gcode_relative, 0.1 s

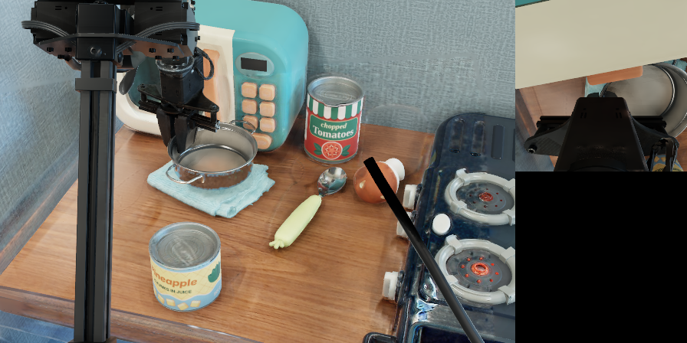R 418 133 52, 1 1 -100, -13 -99 -1, 9. Camera -222 -189 536, 75 27 -60, 34 -94 0

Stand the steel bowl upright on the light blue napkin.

G91 G1 X0.4 Y-0.7 Z-3.2 A0.0 B0.0 C0.0 S0.0
